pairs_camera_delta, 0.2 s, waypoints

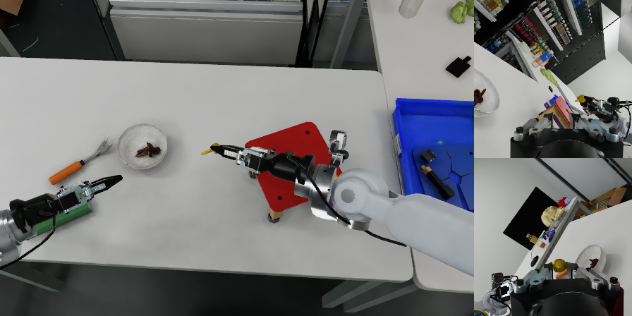R -38 -20 771, -91 -25 33, 36 -9 93, 22. L -242 42 777, 88 -37 29, 34 7 -94, 25. Camera 896, 0 -45 -89

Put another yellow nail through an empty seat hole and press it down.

R: position x=+11 y=-9 z=+3 rotation rx=+2.5 ry=+3.9 rz=-3.7 grip=-22 | L: position x=-28 y=+2 z=+6 rotation rx=+2.2 ry=-4.7 rz=+3.9 grip=+1
